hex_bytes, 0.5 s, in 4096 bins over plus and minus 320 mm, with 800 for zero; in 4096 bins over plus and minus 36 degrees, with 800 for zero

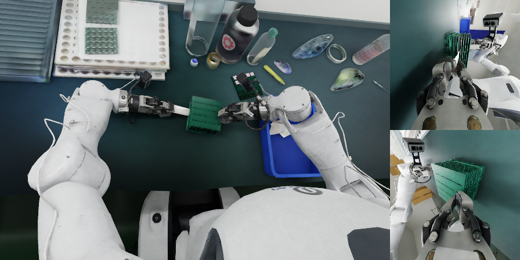R 201 648 238, -73 68 10, 68 73 -7, 0. L 27 681 264, 97 23 3, 23 -97 1, 10. Camera 732, 16 95 26, 99 -17 0

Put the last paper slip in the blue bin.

8007FF7FE800800800FFF83E8A86BC94B9097C2FFF
